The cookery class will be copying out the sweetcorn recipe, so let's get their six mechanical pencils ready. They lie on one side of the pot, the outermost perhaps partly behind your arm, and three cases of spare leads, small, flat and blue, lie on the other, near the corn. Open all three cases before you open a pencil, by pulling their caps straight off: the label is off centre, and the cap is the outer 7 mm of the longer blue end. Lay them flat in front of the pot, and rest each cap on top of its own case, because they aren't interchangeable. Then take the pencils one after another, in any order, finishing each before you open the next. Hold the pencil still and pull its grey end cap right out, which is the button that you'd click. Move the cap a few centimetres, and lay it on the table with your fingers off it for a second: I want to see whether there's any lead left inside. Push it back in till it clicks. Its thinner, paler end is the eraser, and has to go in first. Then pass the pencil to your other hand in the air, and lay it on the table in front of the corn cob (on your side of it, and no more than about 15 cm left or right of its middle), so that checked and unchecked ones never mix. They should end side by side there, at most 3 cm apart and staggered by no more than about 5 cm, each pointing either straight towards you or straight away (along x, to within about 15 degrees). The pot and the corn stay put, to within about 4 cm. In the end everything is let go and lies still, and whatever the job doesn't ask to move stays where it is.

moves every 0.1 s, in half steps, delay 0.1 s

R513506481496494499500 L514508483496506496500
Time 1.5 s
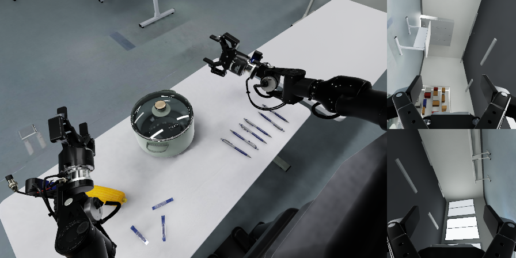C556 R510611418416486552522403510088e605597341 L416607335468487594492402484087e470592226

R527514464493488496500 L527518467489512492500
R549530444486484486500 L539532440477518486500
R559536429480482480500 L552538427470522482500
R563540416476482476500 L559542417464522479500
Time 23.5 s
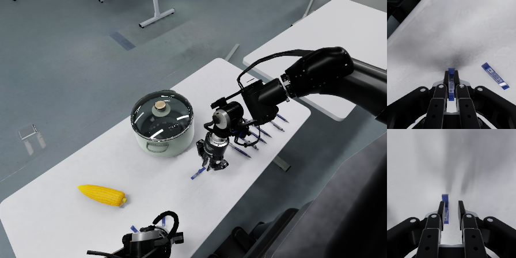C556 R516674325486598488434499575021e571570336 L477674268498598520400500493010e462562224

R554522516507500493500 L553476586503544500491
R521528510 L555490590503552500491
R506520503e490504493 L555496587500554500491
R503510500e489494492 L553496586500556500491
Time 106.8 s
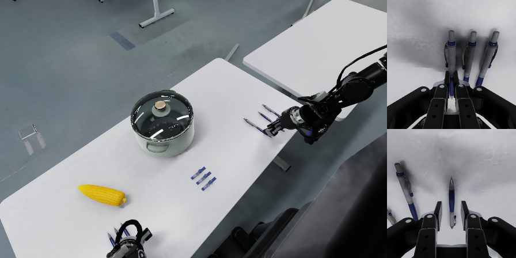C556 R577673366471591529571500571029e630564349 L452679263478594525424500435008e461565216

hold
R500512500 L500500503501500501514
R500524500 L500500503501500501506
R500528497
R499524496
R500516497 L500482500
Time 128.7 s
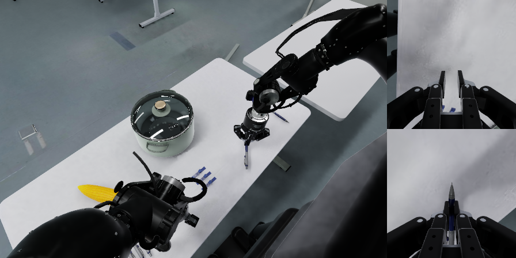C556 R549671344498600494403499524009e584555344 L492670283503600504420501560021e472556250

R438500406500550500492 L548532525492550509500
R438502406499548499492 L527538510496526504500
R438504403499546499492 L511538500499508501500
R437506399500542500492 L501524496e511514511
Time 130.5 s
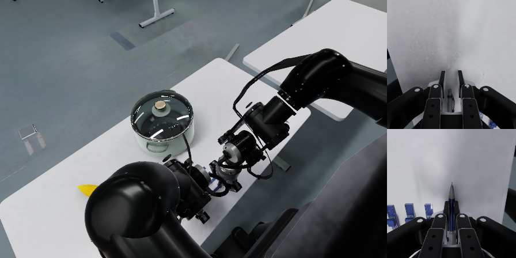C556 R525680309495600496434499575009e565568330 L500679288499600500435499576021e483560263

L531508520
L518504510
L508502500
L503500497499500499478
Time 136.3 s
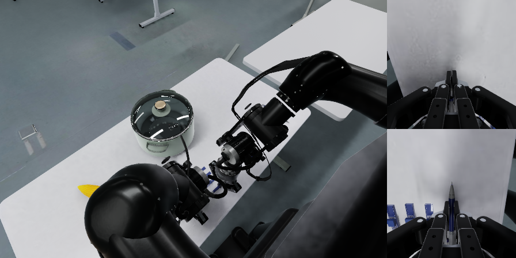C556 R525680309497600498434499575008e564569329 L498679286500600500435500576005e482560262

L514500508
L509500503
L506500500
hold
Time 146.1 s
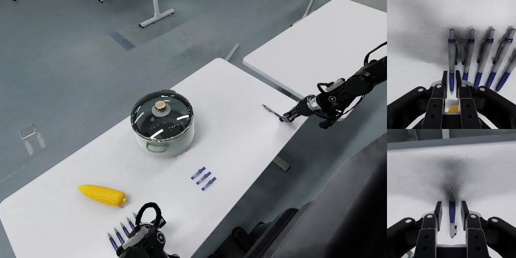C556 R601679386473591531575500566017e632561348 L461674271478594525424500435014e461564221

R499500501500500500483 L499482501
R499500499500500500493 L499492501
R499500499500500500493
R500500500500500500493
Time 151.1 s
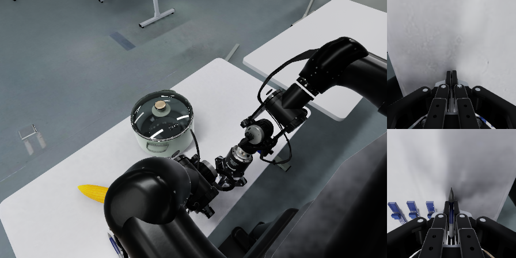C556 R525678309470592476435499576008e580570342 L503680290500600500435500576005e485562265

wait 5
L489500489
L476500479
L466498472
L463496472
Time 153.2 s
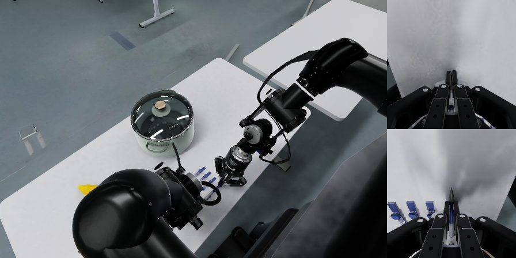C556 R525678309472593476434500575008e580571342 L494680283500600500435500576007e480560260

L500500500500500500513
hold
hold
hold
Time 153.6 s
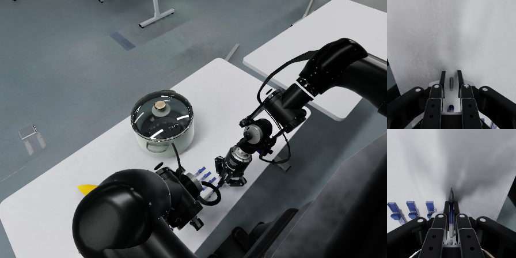C556 R525678309472593476434500575008e580571342 L494680283500600500435500576020e480560260

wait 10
L500500500500500500480
L500500500500500500480
L500500500500500500490
hold
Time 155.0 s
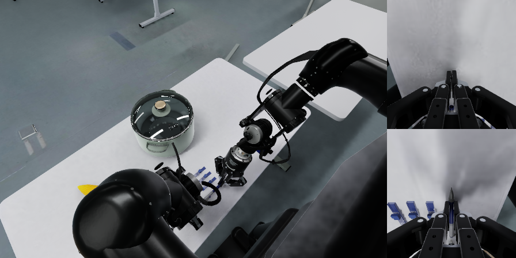C556 R525678309472593476434500575008e580571342 L494680283500600500435500576004e480560260

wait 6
L511496511
L523494520
L527494527
L523496522
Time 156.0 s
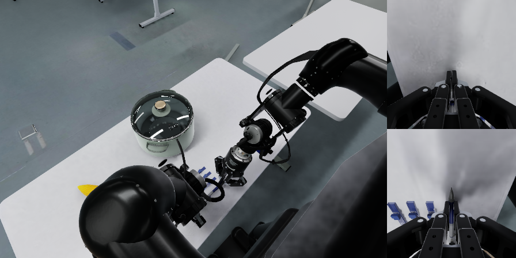C556 R525678309472593476434500575008e580571342 L497679285500600500435500576005e482560262

L517498517
L510500513
L503500508
L503498503
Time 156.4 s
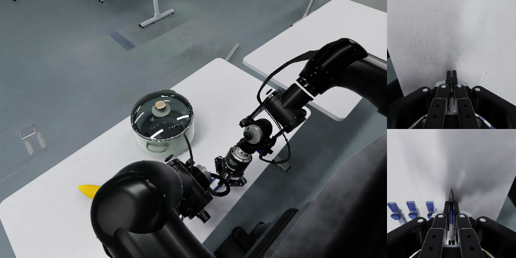C556 R525678309472593476434500575008e580571342 L499679287500600500435500576005e483560263

hold
hold
hold
hold
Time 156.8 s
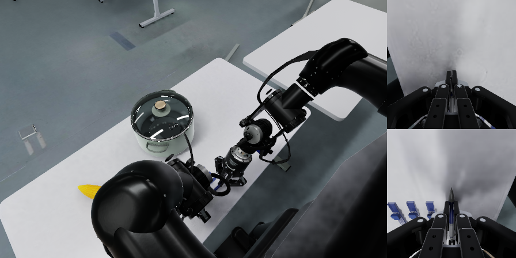C556 R525678309472593476434500575008e580571342 L500679287500600500435500576005e483560263

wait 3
L500500503
L503500506
L506500506
L509502506
L509502506
L510500507
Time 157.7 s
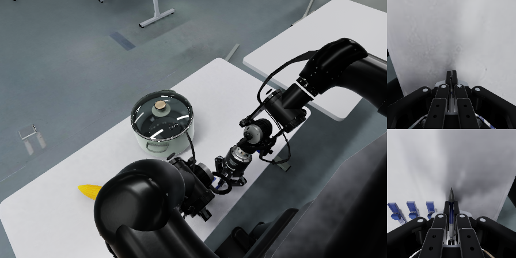C556 R525678309472593476434500576008e580571342 L500679288499600500435499576005e484561264

L513500510
L514500511
L517500511
L519500513
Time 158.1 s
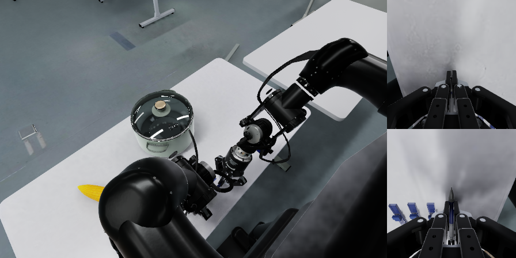C556 R525679310472593476435500576008e580571342 L501679289498600499435499576005e485561265

L520500514
R497498494 L519500513
R497498494 L517500511
R500500497 L509502506
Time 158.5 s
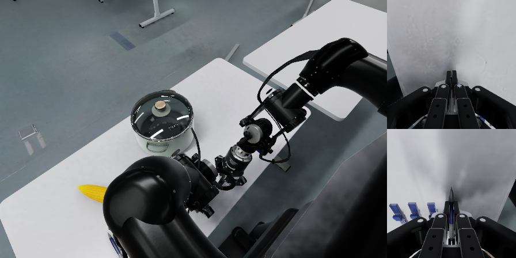C556 R525678310472593476435500576008e580571342 L503679291499600500435499576005e486561265

L501502501
hold
hold
L503500500500502500528
L503500500500502500528
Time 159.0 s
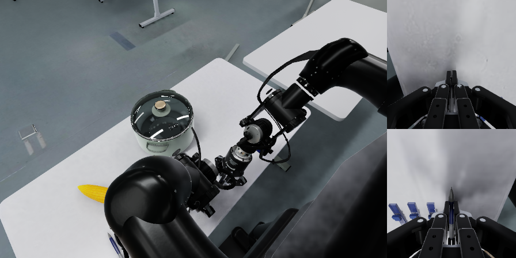C556 R525678309472593476435500576008e580571342 L503679291500600500435500576010e486561265

L500500500500500500521
L499500499500500500505
hold
hold
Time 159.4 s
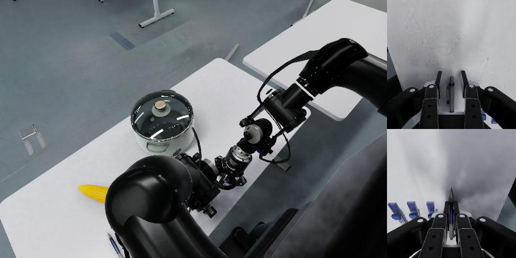C556 R525678309472593476434500576008e580570342 L504679291500600500435500576031e485560264

hold
R500482500 L499480499503500494500
R499462499 L497460497508500489500
R486452494 L504442510518500481500
R474452489 L516438518524500473500
R473466485 L529456531524498473500
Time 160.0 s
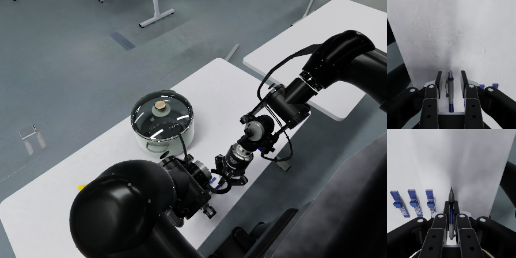C556 R523671307472593475435501576008e580567342 L506669292514598511436500577031e480555259

R477478486 L540478536521498476500
R489490492 L537500528514500483500
R493496499 L523512517507498490500e490530493
L510510510e494520494
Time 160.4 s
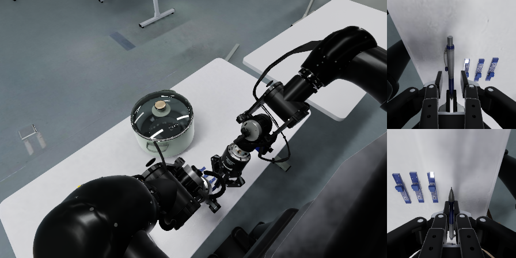C556 R521668305472593475434500575008e579565342 L512668298526594522436500577031e476555255

L503504503
L497500503500500500469
L499500501500500500469
L499500501500500500481
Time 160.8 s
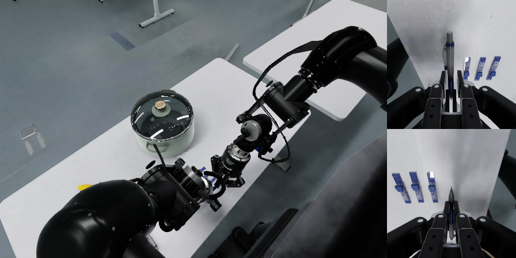C556 R520668305472593475434500575008e578565342 L512668298526594522435500576008e475557255

L500500500501500501493
L500500500500500500493
L500500500500500500493
hold
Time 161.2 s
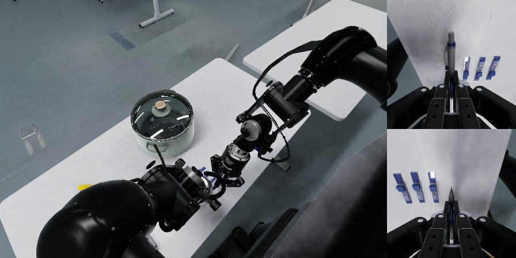C556 R520668305472593476435500576008e578564342 L512668298526594522435500576008e475557255

hold
hold
hold
R500500500501500499517
R500500500501500499517
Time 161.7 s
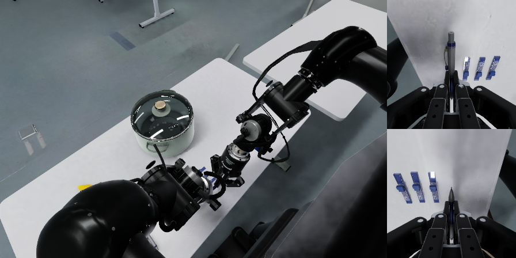C556 R520668305472593476434500576010e578564341 L512668299526594522435500576008e475557255

R500500500500500500513
hold
hold
hold
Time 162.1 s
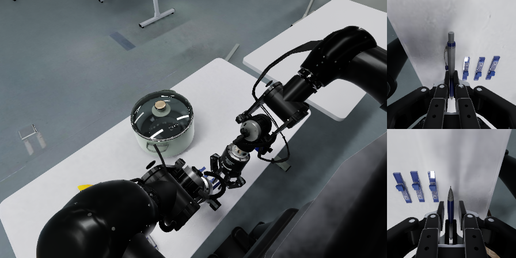C556 R520668305472593476434500575023e580563342 L512668299526594523435499576008e474557254

hold
R519484515 L481500485
R536470529 L463500469
R564458560 L436502460499478501493
R586452581 L423502458500458500493
R586456587 L422502460499442499493
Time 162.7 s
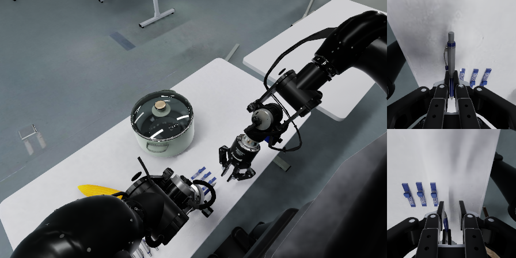C556 R530662312473593475433501575023e587558345 L504668293523594525428499570008e471556248

R576462577 L428502462499432499493
R553474552 L435502467500428500493
R533484535 L439504468500426500493e475522434
R514492514 L440502469499426499493e480524438
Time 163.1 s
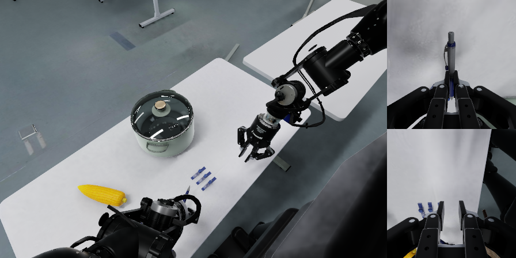C556 R544656326472593476434500575023e603550349 L487669286506594534402499521008e464557234

R506496506 L440504469499426499493
L439504471500426500493
L440504469501428499493
L439510471501432499493
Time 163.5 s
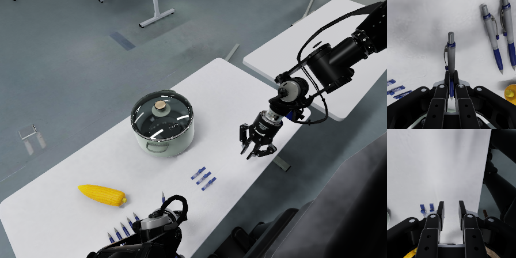C556 R545655327472593476435500576023e604549349 L475669279488594532406500467008e462562226

L436520471500436500493
L453536479499454501493
L473546488500470500493
L494540497500486500493e504524521
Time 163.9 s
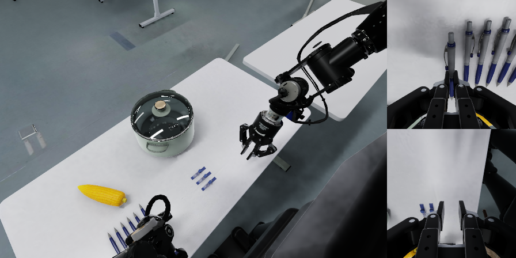C556 R545655326472593476435500576023e604549349 L465676275478594526423499436008e462566224

L500530500e504514521
L503514503
L499504501
hold
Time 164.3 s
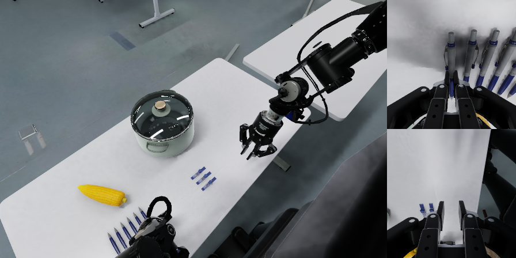C556 R545655326472593476435500576023e604549349 L465679275477594526424499435008e462569226

hold
L500502500500500500514
L500502500500500500506
hold
hold
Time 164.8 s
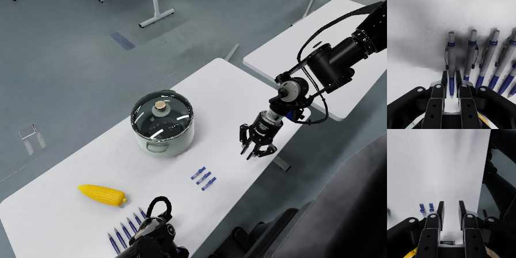C556 R545655326472593476435500576023e604549349 L465679275477594526424499435014e462569226

hold
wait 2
L500480500
L500460500
L481434487499500499500
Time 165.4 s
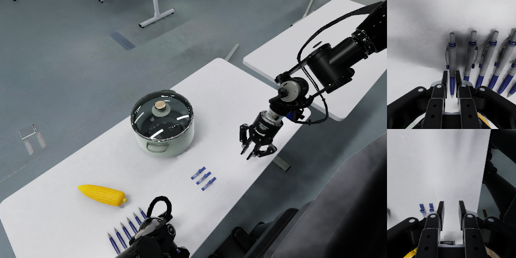C556 R545655326472593476435500576023e604549349 L466677275477594525424499435014e462567225

L466418478499500496500
L433434457497500497526
L415460439496500496526
L412478430494496497517
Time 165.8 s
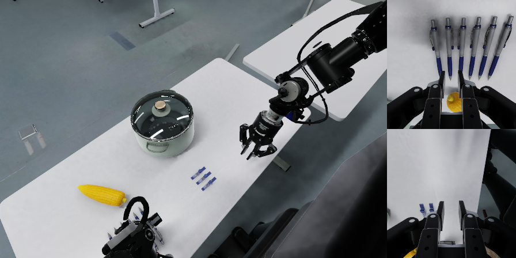C556 R545655326472593476435500576023e604549349 L456665266482596522423501437036e461556214

L419482440496496499500
L440486455
L453488465497498500500
L476494482
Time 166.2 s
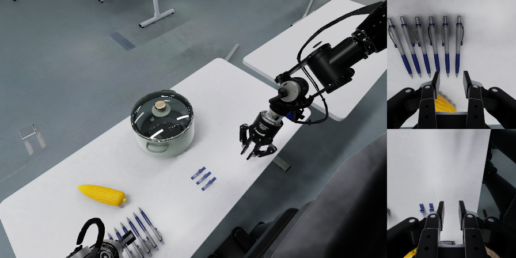C556 R545655326472593476435500576023e604549349 L444662256484597520423500436039e462552206

L489496494
hold
hold
hold
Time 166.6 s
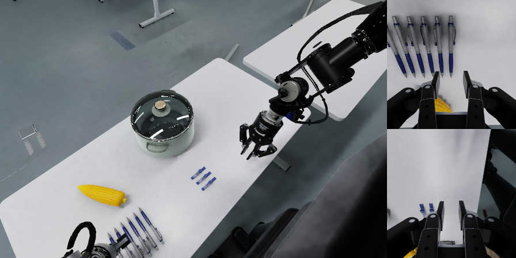C556 R545655326472593476435500576023e604549349 L443662256483597519424500435039e462552206

hold
hold
hold
hold
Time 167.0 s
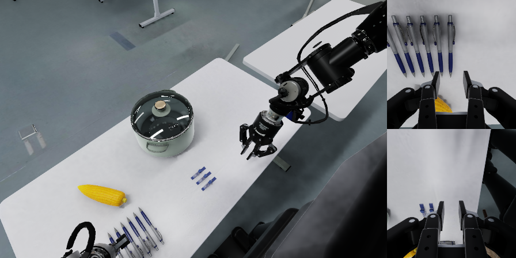C556 R545655326472593476435500576023e604549349 L442662256483597519424500435039e462552205

hold
hold
hold
hold
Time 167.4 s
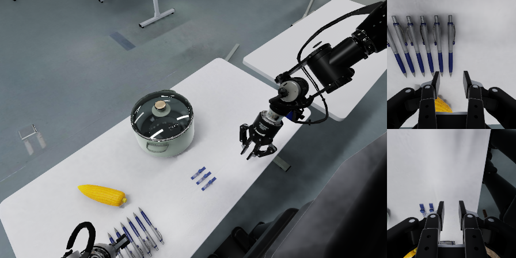C556 R545655326472593476435500576023e604549349 L442662256483597519424500435039e462551205

hold
